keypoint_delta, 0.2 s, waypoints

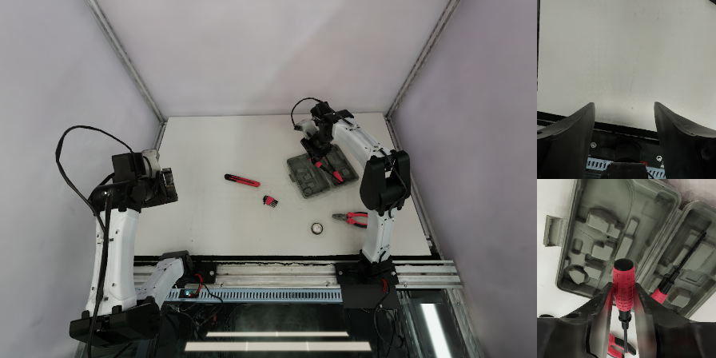R 164 747 525, -22 95 23, 73 1 68, 21. L -342 643 318, -11 82 56, 98 0 20, 60. Camera 851, -2 86 51, 100 3 0

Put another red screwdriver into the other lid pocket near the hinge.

R523489551534500538511500497 L500500500504500501495500499
